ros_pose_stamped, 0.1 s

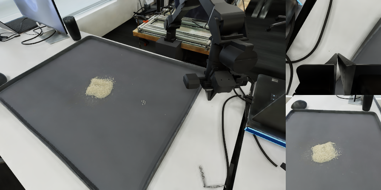R 398 353 50, 18 14 -97, 57 -82 -1, 0. Camera 791 367 457, -51 -42 -75, -56 82 -7
pose: {position: {x: 0.3984, y: 0.3525, z: 0.0499}, orientation: {x: -0.949, y: -0.294, z: -0.109, w: 0.038}}
gripper: {position: 0.0000}

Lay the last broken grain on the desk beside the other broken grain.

pose: {position: {x: 0.3812, y: 0.3759, z: 0.0500}, orientation: {x: -0.933, y: -0.341, z: -0.112, w: 0.041}}
